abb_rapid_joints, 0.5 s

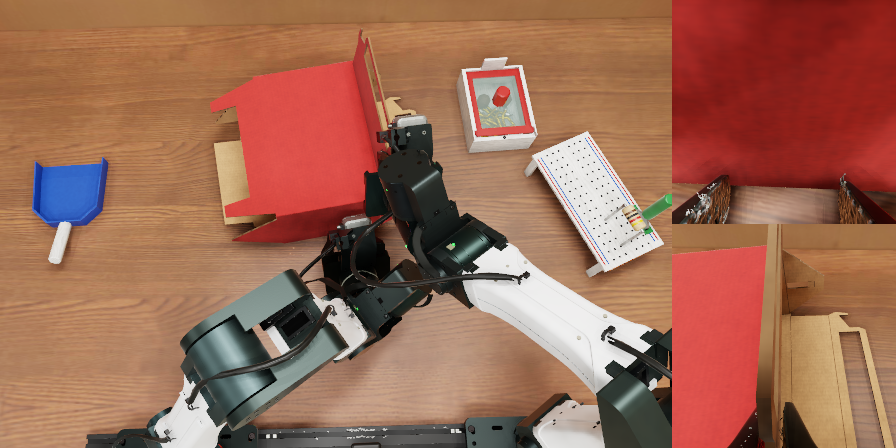R joints 35 88 51 2 18 20, 386 -44 175, 82 19 -54, 16 -98 -11, 2. L joints -57 119 45 22 -54 -46, 321 10 18, 87 15 -47, 16 -99 -1, 53. Camera 29 36 910, 33 -1 -94, -3 -100 0
T_ROB_R: MoveAbsJ [35.3,87.8,50.9,2.2,18.0,19.6], vmax, fine, tool0;
T_ROB_R: g_MoveTo 2.5;
T_ROB_L: MoveAbsJ [-56.7,119.4,44.6,21.9,-53.7,-45.6], vmax, fine, tool0;
T_ROB_L: g_MoveTo 53.2;

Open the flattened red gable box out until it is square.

T_ROB_R: MoveAbsJ [35.2,88.1,51.3,1.0,17.7,17.2], vmax, fine, tool0;
T_ROB_R: g_MoveTo 0.0;
T_ROB_L: MoveAbsJ [-60.2,102.6,32.6,13.7,-53.4,-48.0], vmax, fine, tool0;
T_ROB_L: g_MoveTo 49.8;
